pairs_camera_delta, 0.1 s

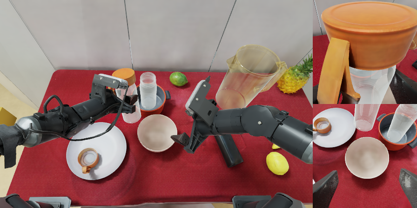R 77 61 536, -58 12 81, 50 -73 47, 90. L -98 -28 601, 49 -31 81, 87 25 -43, 63. Camera 702, 2 -53 -85

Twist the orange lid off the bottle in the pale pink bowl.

R: rotation rx=-0.1 ry=+0.0 rz=+0.0 grip=+1 | L: position x=+36 y=+7 z=-20 rotation rx=+7.6 ry=+8.0 rz=+9.0 grip=-11
